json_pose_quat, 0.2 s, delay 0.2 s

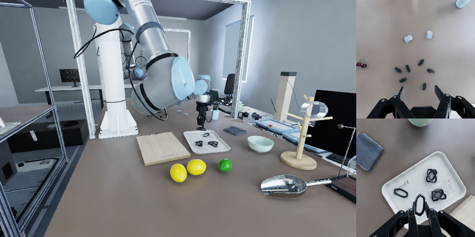R 496 -347 83, 0 -1 -100, -65 -76 1, 31. L 362 314 197, 0 0 -100, -2 -100 0, 88. Camera 49 -1247 464, 29 91 -31, 95 -31 0
{"right": {"position": [0.496, -0.347, 0.083], "rotation": [0.003, 0.938, -0.345, 0.001], "gripper": 0.031}, "left": {"position": [0.362, 0.314, 0.197], "rotation": [0.001, 1.000, -0.009, -0.001], "gripper": 0.088}}

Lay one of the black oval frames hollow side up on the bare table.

{"right": {"position": [0.496, -0.346, 0.087], "rotation": [0.002, 0.938, -0.346, 0.001], "gripper": 0.000}}
